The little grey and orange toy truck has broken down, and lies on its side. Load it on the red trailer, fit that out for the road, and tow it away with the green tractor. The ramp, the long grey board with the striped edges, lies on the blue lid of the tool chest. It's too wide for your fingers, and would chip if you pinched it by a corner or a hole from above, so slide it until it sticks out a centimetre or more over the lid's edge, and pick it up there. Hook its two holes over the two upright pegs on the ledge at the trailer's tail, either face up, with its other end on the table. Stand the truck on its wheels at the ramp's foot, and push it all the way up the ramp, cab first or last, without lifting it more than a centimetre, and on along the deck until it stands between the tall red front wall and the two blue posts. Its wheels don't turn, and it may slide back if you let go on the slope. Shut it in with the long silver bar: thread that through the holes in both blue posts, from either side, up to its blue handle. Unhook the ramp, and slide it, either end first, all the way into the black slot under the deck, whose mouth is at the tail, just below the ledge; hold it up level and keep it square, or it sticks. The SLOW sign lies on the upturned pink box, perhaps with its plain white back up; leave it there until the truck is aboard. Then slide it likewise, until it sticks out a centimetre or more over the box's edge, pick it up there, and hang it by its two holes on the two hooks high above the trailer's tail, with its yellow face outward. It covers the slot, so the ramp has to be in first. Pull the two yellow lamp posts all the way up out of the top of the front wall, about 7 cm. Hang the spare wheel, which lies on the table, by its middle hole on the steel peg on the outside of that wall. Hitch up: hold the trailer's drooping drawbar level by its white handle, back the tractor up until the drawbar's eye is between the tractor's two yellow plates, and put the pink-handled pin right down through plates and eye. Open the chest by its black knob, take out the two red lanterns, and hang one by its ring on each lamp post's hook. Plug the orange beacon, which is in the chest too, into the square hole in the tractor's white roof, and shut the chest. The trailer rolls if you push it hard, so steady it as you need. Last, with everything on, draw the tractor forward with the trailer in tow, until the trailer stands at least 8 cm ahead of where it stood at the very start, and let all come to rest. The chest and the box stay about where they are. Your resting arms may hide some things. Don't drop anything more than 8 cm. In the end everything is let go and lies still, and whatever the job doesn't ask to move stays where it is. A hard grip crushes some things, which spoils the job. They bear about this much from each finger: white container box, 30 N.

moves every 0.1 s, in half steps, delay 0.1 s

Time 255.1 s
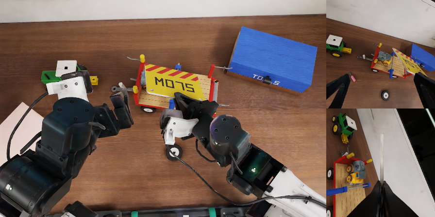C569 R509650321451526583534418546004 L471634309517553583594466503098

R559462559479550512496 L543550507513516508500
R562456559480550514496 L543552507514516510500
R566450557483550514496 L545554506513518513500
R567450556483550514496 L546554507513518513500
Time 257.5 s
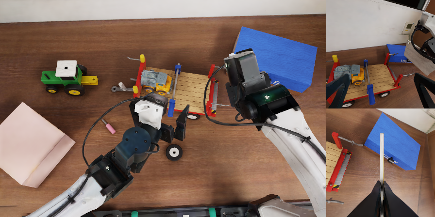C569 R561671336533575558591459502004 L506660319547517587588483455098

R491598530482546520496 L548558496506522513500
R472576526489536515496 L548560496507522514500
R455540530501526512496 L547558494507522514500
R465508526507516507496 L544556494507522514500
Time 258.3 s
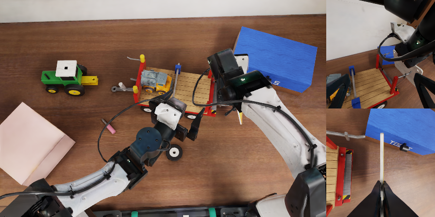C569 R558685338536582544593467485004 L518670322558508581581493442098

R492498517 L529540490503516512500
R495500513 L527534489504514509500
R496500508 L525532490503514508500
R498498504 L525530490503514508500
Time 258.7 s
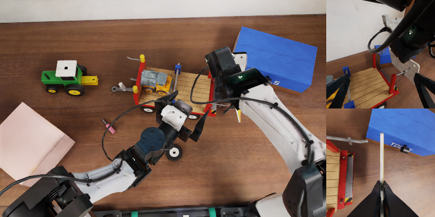C569 R557685340537582544593466485004 L521674323561507579579497439098

L525528490503514508500
L523524491502512506500
L518520490501510504500
L515512490501510504500
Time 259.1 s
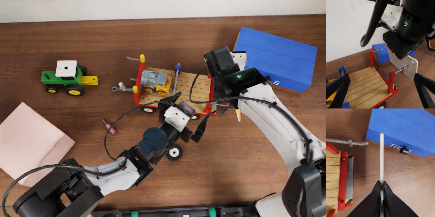C569 R557685340538581545593466484004 L523676323563507577578499437098

L513510491501508504500
L513508491499508503500
L512508492499508503500
L510508493499506503500
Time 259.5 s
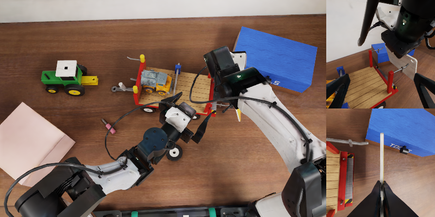C569 R557685340538581544593466484004 L524677322564507576576499436098

L508506494
L505502497
hold
hold
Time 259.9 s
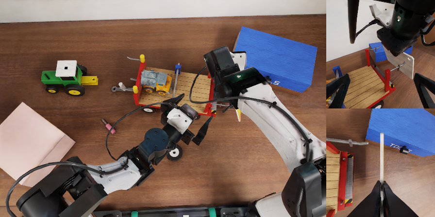C569 R557685340538581544593466484004 L525678321566508575575500434098

hold
R496500501
R491502501
R488502501
R488502501498502501496
R489500502
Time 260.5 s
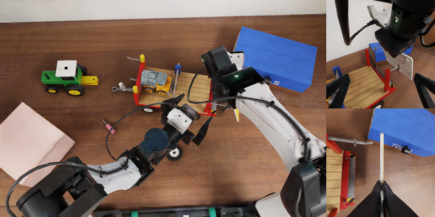C569 R555685340537582544593466485004 L525678321566508575575500434098

R488500503
R492500503
hold
hold
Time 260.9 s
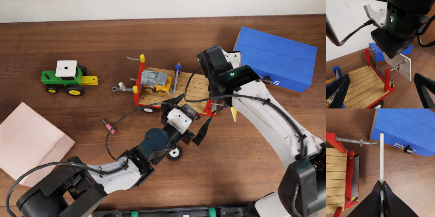C569 R553685341537582543593466485004 L525678321566508575575500434098

hold
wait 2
R497502499
R491504501
R487506502
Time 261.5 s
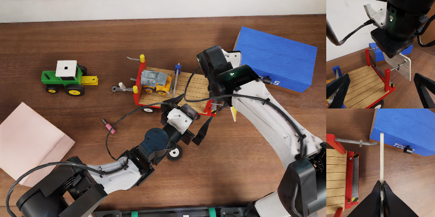C569 R553685341537582543593466484004 L525678321566508575575500434098

R487506502
R488504501
R490504500
R493504500
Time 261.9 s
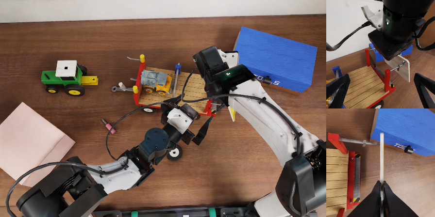C569 R551686341538581543592465484004 L525678321566508575575500434098

R496502501
R496502501
R496502501
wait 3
R496504501501500504496
R494504502500500507496
R491506501501500509496
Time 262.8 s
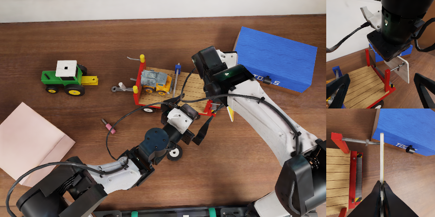C569 R551686341537582544593467484004 L525678321566508575575500434098

R493506500501500509496
R494506499501500509496
R498508497501500509496
R501506497500500510496
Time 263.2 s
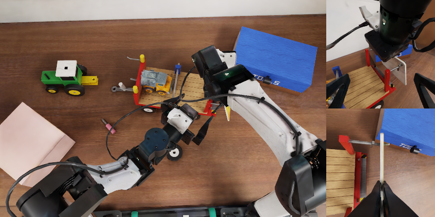C569 R549686342533583544594471484004 L525678321566508575575500434098

R502506496500500510496
R505504494500500510496
R507504493502500511496
R504504492502500513496
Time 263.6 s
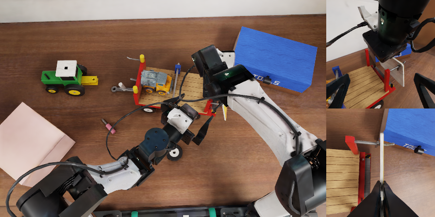C569 R547687342530584545595475485004 L525678321566508575575500434098

R505504489501500512496
R505504489499500513496
R505504489500500514496
R503506491500500514496
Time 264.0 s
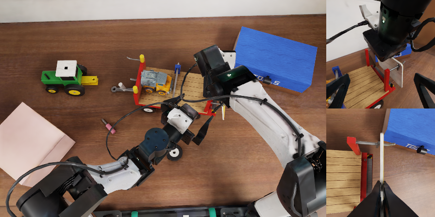C569 R547687342526585546596479484004 L525678321566508575575500434098

R503506491500500514496
R503504491500500514496
R502506489501500516496
R500504490501500516496
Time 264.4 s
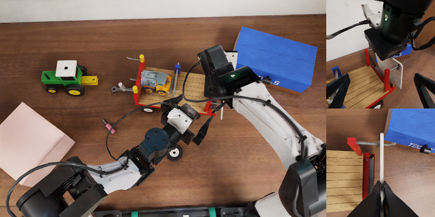C569 R547687342522586547597484484004 L525678321566508575575500434098

R500506490500500514496
R500506490500500514496
R500506490501500516496
R502506492500500514496
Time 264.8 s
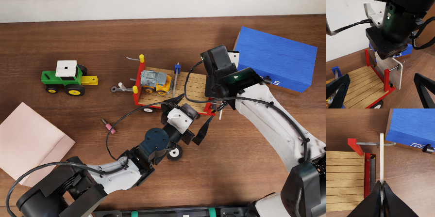C569 R546687342519586547598487484004 L525678321566508575575500434098

R503506491500500510496
R503504491500500507496
R503504491500500507496
R503504491500500507496
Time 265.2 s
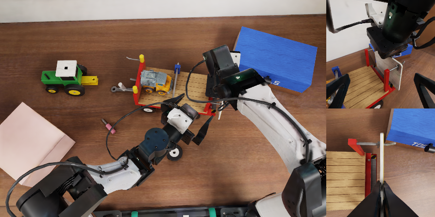C569 R546687342517586548598490484004 L525678321566508575575500434098

R503506491
R503506491
R503502493
R504502495
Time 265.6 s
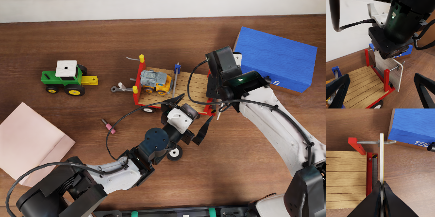C569 R546687342514587548598493484004 L525678321566508575575500434098

R502502496
R503502498
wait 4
R502502499499500498514 L493506490497498502494
R502502499499500498514 L488510482492496506494
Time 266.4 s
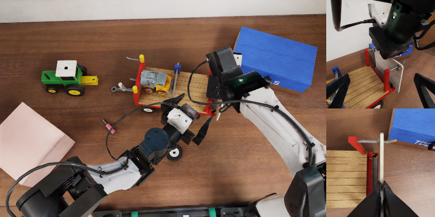C569 R546688342513587548598494484007 L525678321566508575575500434096

R499482488499500498511 L481514472487494509488
R495460479 L475522466482492510488
R489440481 L469530465481488511492
R480424492512500504500 L465540466481488511500
